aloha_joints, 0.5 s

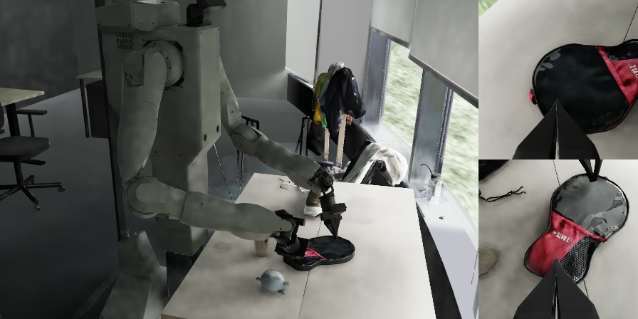R joints -13 -36 36 81 6 -10 58, 516 -155 38, 9 62 -78, 99 -10 3, 0. L joints 18 18 -34 -73 -3 33 35, 619 29 36, 36 -52 -77, -82 -57 0, 0. Torso joints -170. Base. Camera 822 -1560 910, -32 88 -34, 94 35 0
[0.312, 0.309, -0.600, -1.272, -0.050, 0.578, 0.616, 0.00, -0.227, -0.636, 0.621, 1.419, 0.111, -0.168, 1.010, 0.00, -0.170, 0.000, 0.000, 0.000]

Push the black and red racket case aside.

[0.489, 0.150, -0.634, -0.982, -0.076, 0.527, 0.594, 0.00, -0.203, -0.609, 0.644, 1.481, 0.139, -0.243, 0.985, 0.00, -0.170, 0.000, 0.000, 0.000]
